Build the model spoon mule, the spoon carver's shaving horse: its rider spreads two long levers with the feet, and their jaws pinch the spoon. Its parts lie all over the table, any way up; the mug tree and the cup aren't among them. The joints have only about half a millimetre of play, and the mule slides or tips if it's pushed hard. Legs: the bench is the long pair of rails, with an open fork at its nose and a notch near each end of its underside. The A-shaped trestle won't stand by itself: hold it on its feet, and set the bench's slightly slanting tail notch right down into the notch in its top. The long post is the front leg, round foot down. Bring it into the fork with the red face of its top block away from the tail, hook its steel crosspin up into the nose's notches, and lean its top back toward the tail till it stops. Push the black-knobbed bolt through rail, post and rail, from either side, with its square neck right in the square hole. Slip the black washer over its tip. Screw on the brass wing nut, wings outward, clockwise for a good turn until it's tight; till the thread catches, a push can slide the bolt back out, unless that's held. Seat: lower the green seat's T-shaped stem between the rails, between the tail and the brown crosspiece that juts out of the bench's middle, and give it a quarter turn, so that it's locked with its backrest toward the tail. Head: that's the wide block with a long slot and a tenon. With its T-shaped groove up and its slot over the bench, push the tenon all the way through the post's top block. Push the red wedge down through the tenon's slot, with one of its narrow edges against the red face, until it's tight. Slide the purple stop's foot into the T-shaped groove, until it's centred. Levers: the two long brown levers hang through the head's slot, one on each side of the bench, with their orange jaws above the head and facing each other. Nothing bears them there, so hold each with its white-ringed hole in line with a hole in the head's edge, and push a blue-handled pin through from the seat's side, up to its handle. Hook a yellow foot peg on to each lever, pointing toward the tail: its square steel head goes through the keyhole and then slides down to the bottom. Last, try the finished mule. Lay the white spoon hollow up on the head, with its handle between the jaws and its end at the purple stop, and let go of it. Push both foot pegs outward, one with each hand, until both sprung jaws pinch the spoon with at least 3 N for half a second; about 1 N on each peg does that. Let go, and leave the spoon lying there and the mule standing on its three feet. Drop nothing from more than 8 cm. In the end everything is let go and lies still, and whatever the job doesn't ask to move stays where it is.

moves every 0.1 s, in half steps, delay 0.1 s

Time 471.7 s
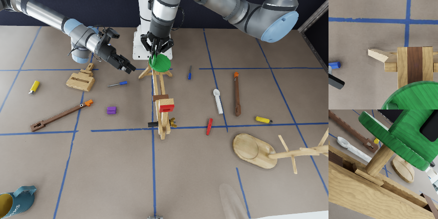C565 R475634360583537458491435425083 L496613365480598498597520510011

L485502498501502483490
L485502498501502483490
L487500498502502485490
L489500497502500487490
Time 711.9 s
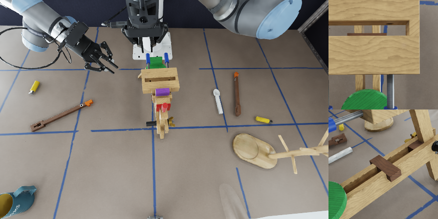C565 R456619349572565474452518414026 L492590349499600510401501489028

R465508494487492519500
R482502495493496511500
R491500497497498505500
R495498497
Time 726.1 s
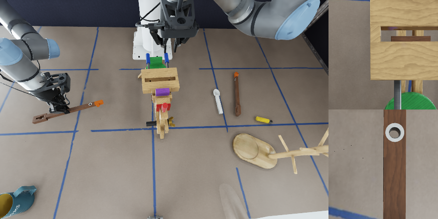C565 R399653316508598482530480407018 L512590350500600510401501489032

R666370505471556450490
R669358512473558443490
R668346519477560436490
R664336526481560430490
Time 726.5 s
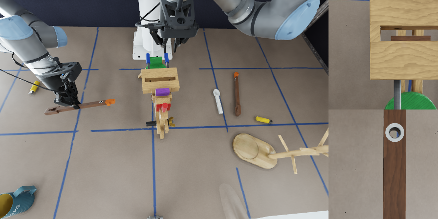C565 R419638316521592466503464407018 L512590350500600510401501489032

R658328532486558425490
R649322537491556421490
R638318542494554418490
R624318546499552419490
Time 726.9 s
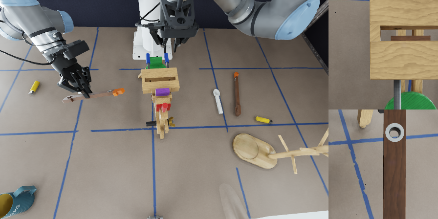C565 R438619319536580453469462413018 L512590350500600510401501489032

R610320549503548418490
R596326549506544421490
R581336547509538424490
R568348545510532430490
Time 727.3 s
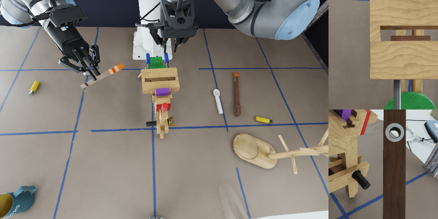C565 R452597325550565444441478422018 L512590350500600510401501489032

R554364540510528436490
R542384536511522445490
R529406529510518455490
R521432521507512467490
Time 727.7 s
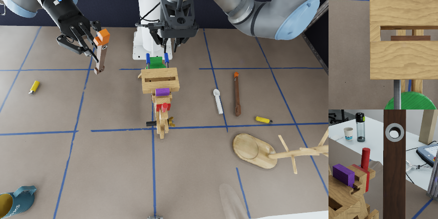C565 R459581329559553439429498430018 L512590350500600510401501489032

R513456515504508480490
R507474508503504489490
R504486505500502494490
R501492502
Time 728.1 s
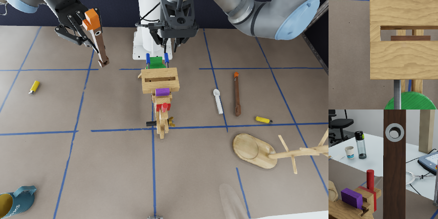C565 R461575331562548438426508433018 L512590350500600510401501489032

R501494502
R501496502
hold
hold
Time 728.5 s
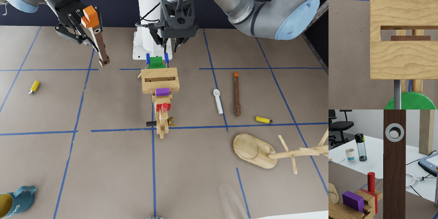C565 R461574332562547438426508433018 L512590350500600510401501489032

hold
L501502498496504501500
L498506488482514510500
L494506479466528519500
L486498473448540528500
L479484473437548535500
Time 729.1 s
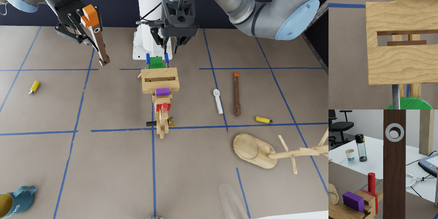C565 R461574332562547438426508433018 L512590348497600504400497495032

L477468478434546536500
L479462485445536533500
L485468492461524524500
L491476497477514515500
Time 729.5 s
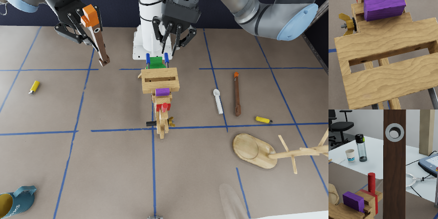C565 R461574332562547438426508433018 L510588345481596480402484516032

L494486500488508508500
L496492499495504504500
L498496501
hold
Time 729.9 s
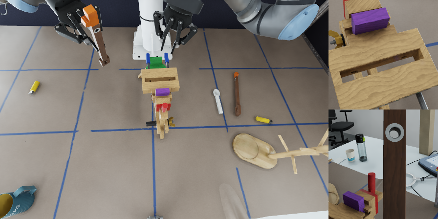C565 R461574332562547438426508433018 L509586345476594474404481521032

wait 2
L498502499
L492502494496502501500
L486504488493504504500
L477506480488506508500
L469508472483508511500
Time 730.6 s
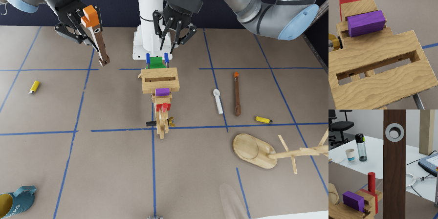C565 R461574332562547438426508433018 L508586344474593473405480523032

L461510466477510515500
L454510459472512519500
L448508457469514522500
L445504456466516525500
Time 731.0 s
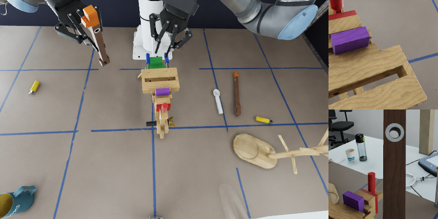C565 R461574332562547438426508433018 L504587340468588466407477529032

L443502456462516528500
L446498458460514533500
L449492463458514535500
L455488468457512538500
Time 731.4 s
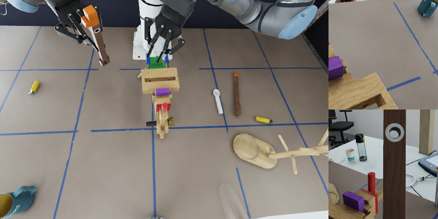C565 R461574332562547438426508433018 L497587335455578456412472539032

L463482473458510540500
L473478481458508540500
L483474486460506541500
L496472493461506543500
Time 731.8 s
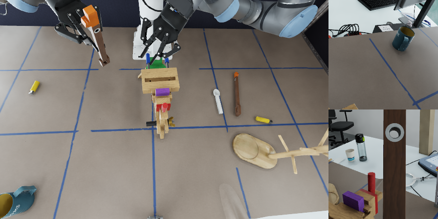C565 R461574332562547438426508433018 L492584332441560446420466549032

L506470498463504542500
L518470503465502544500
L528470508468500541500
L534472511472498540500
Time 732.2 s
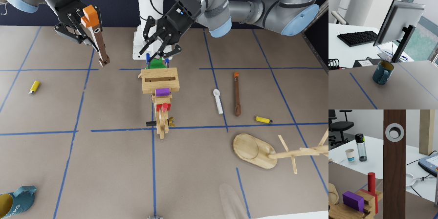C565 R461574332562547438426508433018 L492581331431539439427460556032

L541474513475498537500
L544476514479498535500
L546480514482498530500
L541484513485498527500
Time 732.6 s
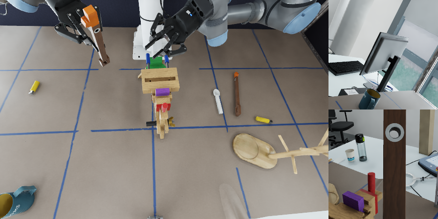C565 R461574332562547438426508433018 L496577333427521435434456561032

L536488510487498520500
L527492507492498515500
L518496505495498510500
L511500501497498505500
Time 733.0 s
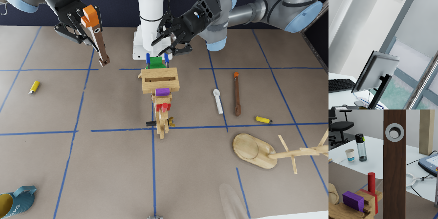C565 R461574332562547438426508433018 L500575334426510434438453563032

L506502500
L502504499
hold
hold
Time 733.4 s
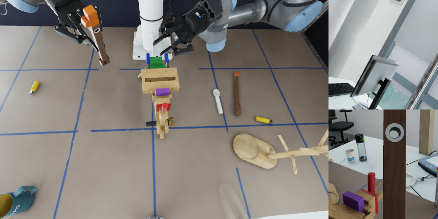C565 R461574332562547438426508433018 L501575335426508433438452563032

hold
hold
hold
hold
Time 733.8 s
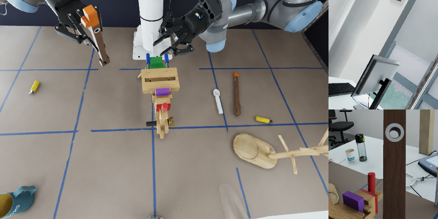C565 R461574332562547438426508433018 L501575334426508433438452563032

hold
L461480495
L378434484
L301382476
L320392478
L328388484
